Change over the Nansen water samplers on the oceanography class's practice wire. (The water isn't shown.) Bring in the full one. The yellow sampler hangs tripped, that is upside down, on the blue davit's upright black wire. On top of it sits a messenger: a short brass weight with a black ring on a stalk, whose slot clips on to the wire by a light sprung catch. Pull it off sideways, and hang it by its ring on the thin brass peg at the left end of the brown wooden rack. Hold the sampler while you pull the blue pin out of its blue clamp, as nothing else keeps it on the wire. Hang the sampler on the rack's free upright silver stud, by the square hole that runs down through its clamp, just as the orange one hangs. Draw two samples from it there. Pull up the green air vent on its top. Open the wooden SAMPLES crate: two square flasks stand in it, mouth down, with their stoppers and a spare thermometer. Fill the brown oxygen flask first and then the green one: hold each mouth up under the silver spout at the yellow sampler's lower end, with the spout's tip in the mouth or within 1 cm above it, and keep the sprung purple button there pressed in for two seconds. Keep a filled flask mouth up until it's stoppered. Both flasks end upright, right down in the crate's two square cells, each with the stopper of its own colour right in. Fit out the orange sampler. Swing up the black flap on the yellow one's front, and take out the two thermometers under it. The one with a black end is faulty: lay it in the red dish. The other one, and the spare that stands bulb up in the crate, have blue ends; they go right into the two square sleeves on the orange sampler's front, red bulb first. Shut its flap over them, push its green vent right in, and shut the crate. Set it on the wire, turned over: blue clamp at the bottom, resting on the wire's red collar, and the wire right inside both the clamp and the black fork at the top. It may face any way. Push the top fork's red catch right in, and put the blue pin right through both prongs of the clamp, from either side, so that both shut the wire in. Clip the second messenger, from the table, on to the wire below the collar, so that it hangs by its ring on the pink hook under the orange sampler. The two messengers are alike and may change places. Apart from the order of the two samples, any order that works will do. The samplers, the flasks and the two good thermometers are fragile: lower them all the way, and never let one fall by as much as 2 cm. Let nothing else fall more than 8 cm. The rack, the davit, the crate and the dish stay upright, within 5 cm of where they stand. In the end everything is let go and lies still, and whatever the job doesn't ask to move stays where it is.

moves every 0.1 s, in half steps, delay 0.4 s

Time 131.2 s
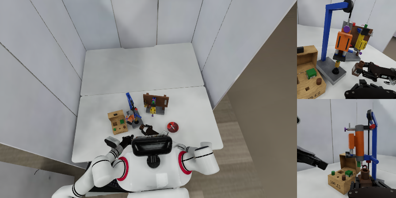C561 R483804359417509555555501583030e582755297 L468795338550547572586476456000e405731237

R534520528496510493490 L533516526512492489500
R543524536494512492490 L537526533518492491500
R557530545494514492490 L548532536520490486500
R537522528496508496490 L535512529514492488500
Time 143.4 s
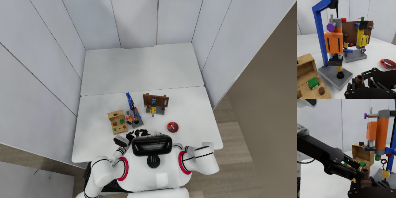C561 R471807348413524544545500589030e583755297 L472801345539551576589500454035e419741234

L502496504500500500483
L502496504500500500490
L502496504502500499490
L502496504502500499490
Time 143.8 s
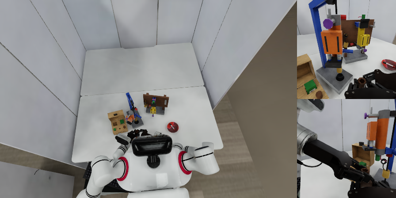C561 R471807348413524544545500589030e583755297 L473802348540551576589500454020e420744237

L501496502
L501496502
R500498500500498500517 L501496502
R499500498500498500517
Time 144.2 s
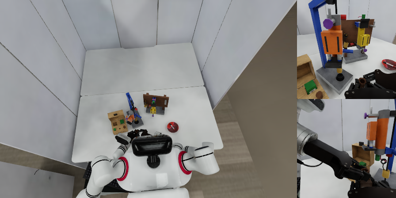C561 R471807348413524544545500589030e583755297 L473802348540551576589500454020e420744237

R502500499500500500513
hold
hold
hold
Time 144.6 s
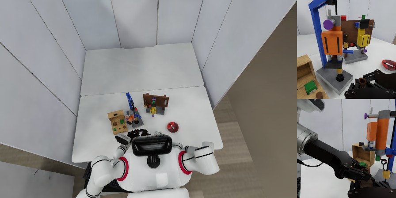C561 R471807348413524543545500590043e583755297 L473802348540550577589500454020e420744237

hold
R509500495
R518496491
R536494482504500503500
R548492476505500506500
R553480476509502518500 L483496506499496503490
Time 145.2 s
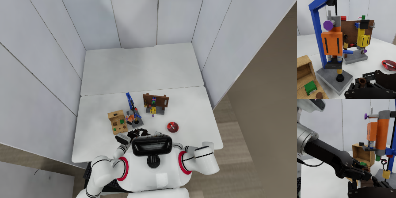C561 R471807348413524544545500589045e584754296 L473801348540550577589500454020e420744237

R550464479514502529500 L465492511498490505490
R532464484512500523500 L446484516496484506490
R513464491508500516500e494508471 L436482519496482506490
R508468494507500514500e494508470 L430480522497482508490
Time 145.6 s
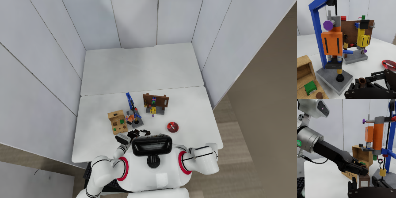C561 R479804344412516545545500589045e588753294 L472801349539551577589500454020e421744237

R507486492504500507500 L456490511496488506490
R500494496 L457488513496488506490
L442486518497482508490
L429482525498480510490
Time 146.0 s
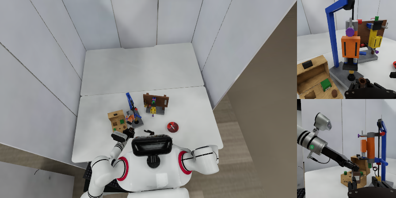C561 R485797342411500545545500589045e588754291 L459797353527554580594504466020e426745235

L432490525496476509490e524522521
L433494532496472509490e529528535
L453494526497480508490
L459504530496478506490
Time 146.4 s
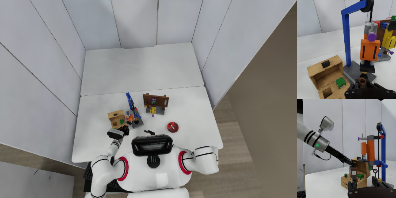C561 R485796341411500545545500589045e588754290 L449795356516557581597508476020e431747236

L454514537494468505490
L458522541493464504490e536532567
L470522538495468503490e489524566
L479516529496480509490
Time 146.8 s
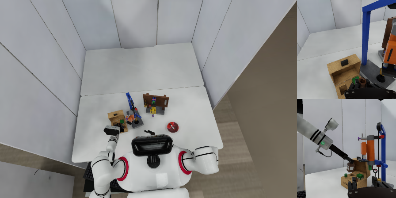C561 R485797341411500545545500589045e588754290 L436796362495561579599514495020e437752244

L480512523496486509490
L486510521497488504490e481508543
L488508520497490504490e480506539
L486508516498492505490
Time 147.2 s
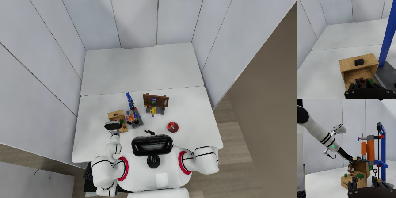C561 R485797341411500545545500589045e588754290 L430801369478564574598516515020e441757254

L488506513499492503490
L492504506498494501490e476500523
L495502507e462498522
L489502510
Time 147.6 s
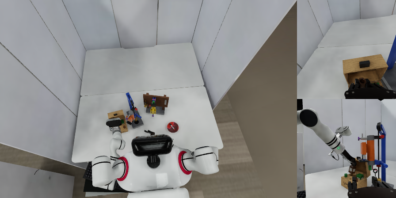C561 R485797341411500545545500589045e588754290 L428803372472564571596518522020e438758261

L491504509
L491504509
L492502506e456492520
L493500504e456492515
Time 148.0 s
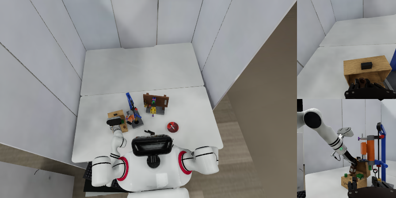C561 R485797341411500545545500589045e588754290 L427804374471565570596518523020e434758265

L489498501
L493500499
L496500500
L496500500
